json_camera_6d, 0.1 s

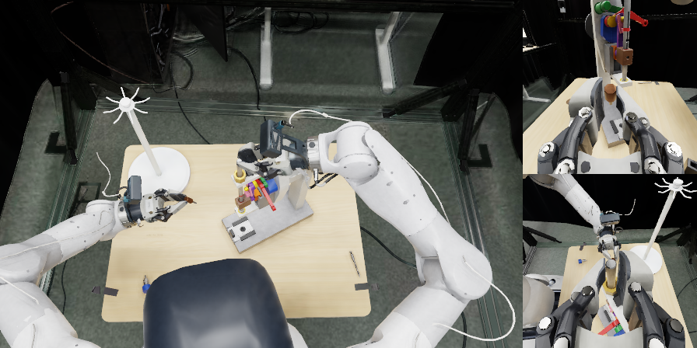R -45 -27 877, -97 8 23, 3 -89 45, 12. L -208 69 1084, 96 -24 -12, 17 88 -44, 13. Camera 1255, 2 -44 -90
{"right": {"position": [-0.045, -0.027, 0.877], "rotation": [-0.245, -0.439, -0.864, 0.033, -0.895, 0.445], "gripper": 0.012}, "left": {"position": [-0.208, 0.069, 1.084], "rotation": [-0.211, -0.399, -0.892, 0.169, 0.884, -0.436], "gripper": 0.013}}

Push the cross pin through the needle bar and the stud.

{"right": {"position": [-0.044, -0.026, 0.879], "rotation": [-0.244, -0.440, -0.864, 0.032, -0.894, 0.447], "gripper": 0.000}, "left": {"position": [-0.208, 0.070, 1.084], "rotation": [-0.213, -0.399, -0.892, 0.167, 0.884, -0.436], "gripper": 0.000}}
